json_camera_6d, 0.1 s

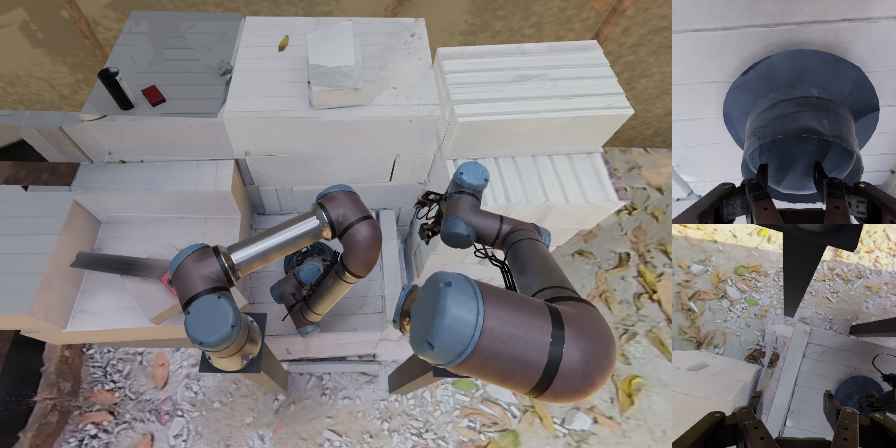R 304 42 1085, -2 49 87, -97 21 -14, 66. L -89 147 1516, -1 -7 100, -100 -1 -2, 52. Camera 1537, 2 -49 -87
{"right": {"position": [0.304, 0.042, 1.085], "rotation": [0.253, 0.846, -0.470, -0.967, 0.212, -0.141], "gripper": 0.066}, "left": {"position": [-0.089, 0.147, 1.516], "rotation": [-0.016, 0.997, 0.072, -1.000, -0.015, -0.016], "gripper": 0.052}}

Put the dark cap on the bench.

{"right": {"position": [0.304, 0.042, 1.085], "rotation": [0.253, 0.846, -0.469, -0.967, 0.212, -0.141], "gripper": 0.066}, "left": {"position": [-0.089, 0.154, 1.528], "rotation": [-0.017, 0.997, 0.070, -1.000, -0.016, -0.017], "gripper": 0.013}}
